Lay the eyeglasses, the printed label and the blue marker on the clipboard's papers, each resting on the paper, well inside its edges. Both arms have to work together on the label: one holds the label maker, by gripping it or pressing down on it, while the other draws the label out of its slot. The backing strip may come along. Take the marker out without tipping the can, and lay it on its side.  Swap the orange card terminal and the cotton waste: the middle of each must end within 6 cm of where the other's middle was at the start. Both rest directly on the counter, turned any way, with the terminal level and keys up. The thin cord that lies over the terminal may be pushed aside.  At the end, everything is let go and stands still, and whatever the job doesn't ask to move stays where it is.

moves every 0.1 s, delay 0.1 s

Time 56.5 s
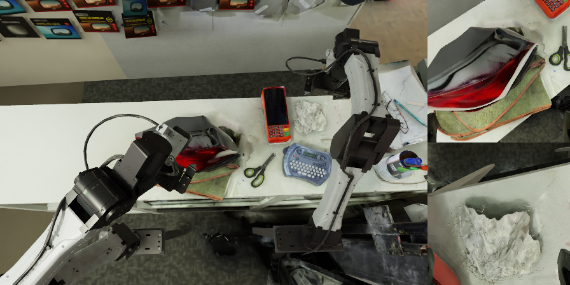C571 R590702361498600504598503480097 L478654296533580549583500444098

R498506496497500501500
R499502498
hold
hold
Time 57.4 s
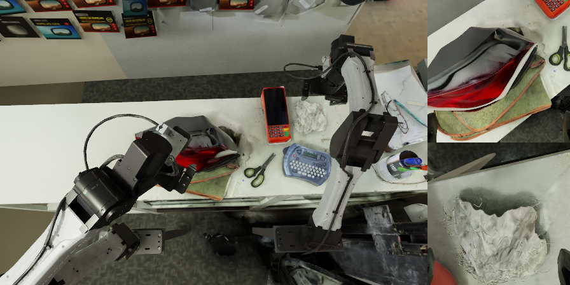C571 R589710357496600497598503480097 L478654296533580549583500444098

R500529509505501499500
R500526511506501499500
R500519513507501499500
R500519511505501499500
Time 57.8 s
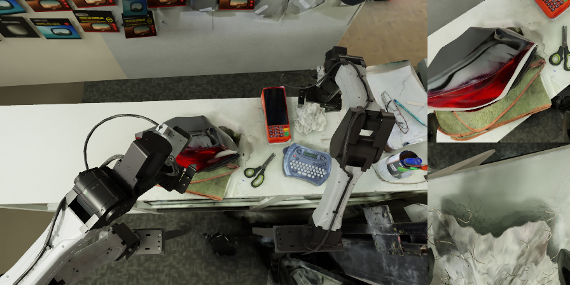C571 R589720357496600499598504480097 L478654296533580549583500444098

R499513509504501499500
R499507508503501499500
R499504505
R499503504
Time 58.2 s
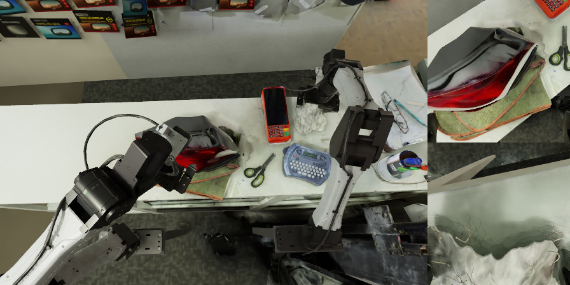C571 R589721359496600501598504480097 L478654296533580549583500444098

R498503503
R498503503
R499503502
R499502501
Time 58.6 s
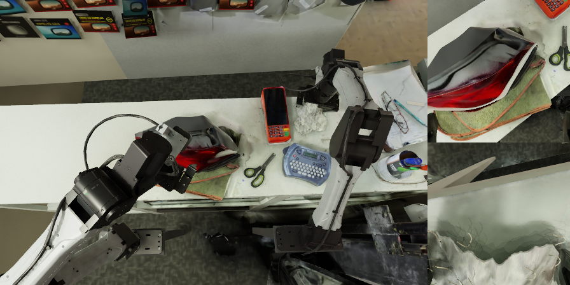C571 R589721359497600502598504480097 L478654296533580549583500444098

R499502500
R499502500
R500502500
hold
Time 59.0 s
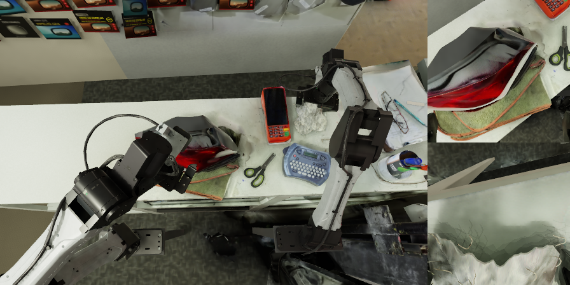C571 R589722359497600502598503479097 L478654296533580549583500444098

hold
R499502499
hold
R499502499
R499502499
R499502499500500501481
R499502499500500501481
R498501499500500501489
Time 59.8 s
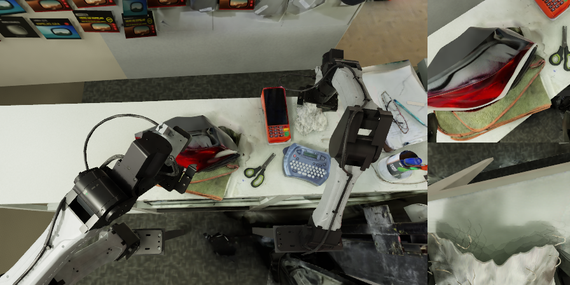C571 R590722359498600502598502479088 L478654296533580549583500444098

R498501499500499502492
R498501499500499502492
R498501499499500502492
R498495499
R498488499
R498479500
R498469500
R500466501
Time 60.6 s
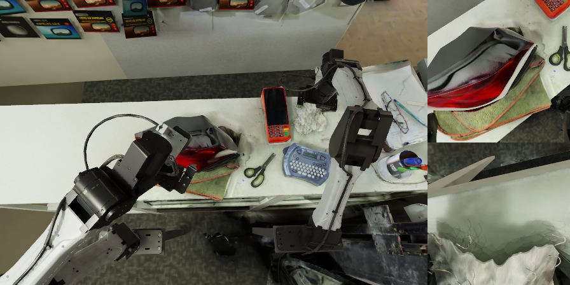C571 R589720359496600500598504479088 L478654296533580549583500444098

R501467502
R502473501
R502477501
R503479503503500498490
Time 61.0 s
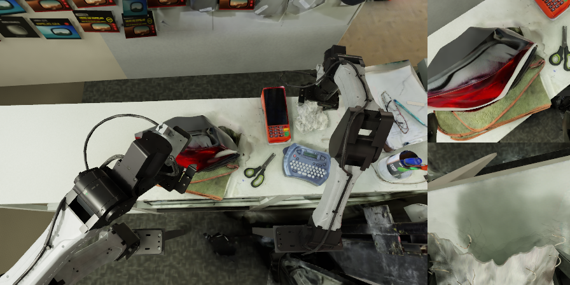C571 R588717358495600499598504479088 L478654296533580549583500444098

R503480503503500498490
R503480504503500498490
R503480504503500498490
R503481504504500498490
